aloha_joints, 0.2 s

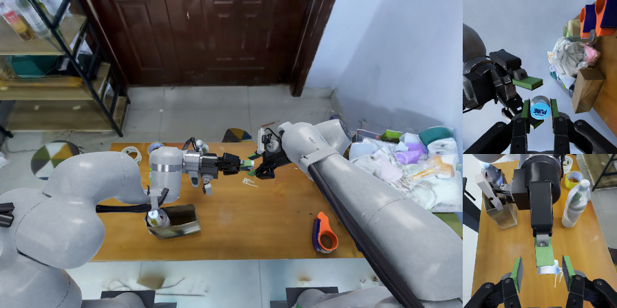R joints 13 -12 -1 -139 55 126 -106, 461 -113 293, 5 69 -72, 100 -9 -1, 59. L joints 0 21 -24 -125 -100 107 -123, 464 -102 283, -9 -100 0, 0 0 -100, 30. Camera 64 -24 1108, 48 -2 -88, -2 -100 2
[0.008, 0.361, -0.419, -2.176, -1.744, 1.865, -2.142, 0.34, 0.230, -0.205, -0.020, -2.417, 0.954, 2.207, -1.855, 0.67]

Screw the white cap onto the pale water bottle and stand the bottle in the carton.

[0.011, 0.351, -0.419, -2.187, -1.742, 1.860, -2.144, 0.22, 0.231, -0.203, -0.021, -2.418, 0.953, 2.215, -1.856, 0.67]
